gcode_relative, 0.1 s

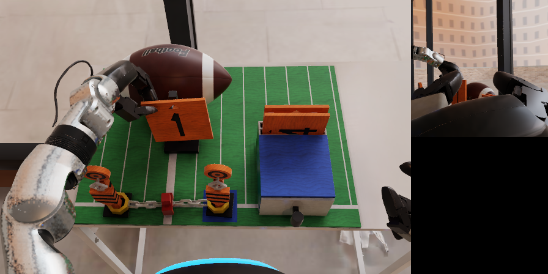R 246 -254 215, 64 66 40, 73 -69 -2, 39, tips -14 59 130, -15 107 127, -48 44 59. L 428 114 160, -17 -54 -82, 98 -7 -16, 5, tips 6 82 120, 7 94 126, 47 44 55. Camera 3 -6 757, 52 3 -85, -3 -100 -5

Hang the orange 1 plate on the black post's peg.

T1 G91 G1 X0.0 Y0.0 Z0.0 A0.0 B0.0 C0.0 S44.5
T2 G91 G1 X2.3 Y-0.8 Z-1.3 A0.0 B0.0 C0.0 S0.0
